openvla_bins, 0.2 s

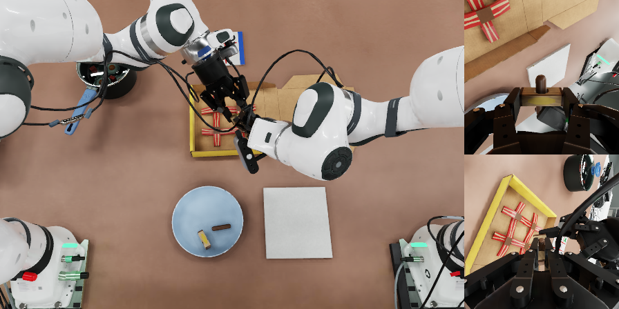R 20 -85 941, -48 -29 82, -36 -79 -49, 12. L 16 -106 958, 50 77 40, 78 -20 -59, 52. Camera 1032, -1 -36 -93

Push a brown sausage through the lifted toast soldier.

128 128 128 128 128 128 1 128 128 128 128 128 128 34
